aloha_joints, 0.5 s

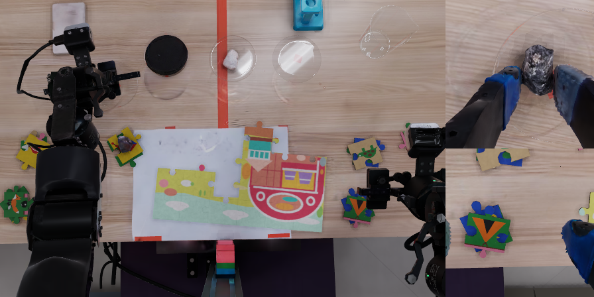R joints -24 33 16 113 33 0 -76, 189 -280 124, 27 -3 -96, -1 -100 3, 67. L joints -38 -11 6 28 -14 3 46, 391 229 22, 33 5 -94, 17 -99 0, 19. Camera 160 3 848, 11 0 -99, -2 -100 0
[-0.664, -0.196, 0.102, 0.482, -0.249, 0.047, 0.799, 0.20, -0.423, 0.567, 0.286, 1.979, 0.577, 0.009, -1.335, 0.71]

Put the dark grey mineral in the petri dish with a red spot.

[-0.671, -0.196, 0.106, 0.477, -0.249, 0.039, 0.797, 0.08, -0.423, 0.567, 0.286, 1.979, 0.577, 0.009, -1.335, 0.70]
